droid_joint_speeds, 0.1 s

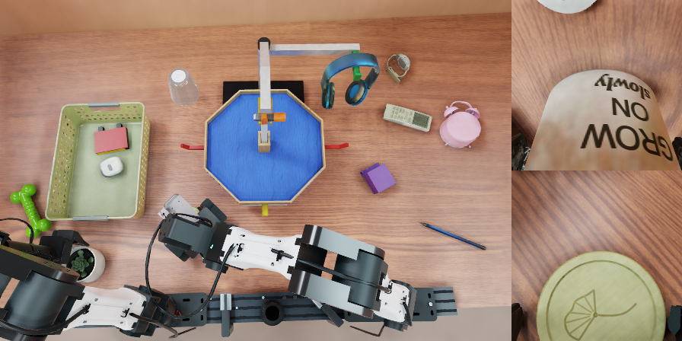R joints 72 121 72 -9 14 21, 194 198 15, 39 41 -82, 73 -69 1, 93. L joints 66 102 59 -66 6 -17, 102 442 41, -4 -34 -94, 100 -9 0, 89. Camera 33 31 895, 32 0 -95, -2 -100 -1

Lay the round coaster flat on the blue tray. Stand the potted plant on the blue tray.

[-0.01, -0.01, 0.00, 0.00, 0.00, -0.01, 0.00, 0.00, 0.01, 0.01, 0.00, 0.00, 0.00, 0.04]
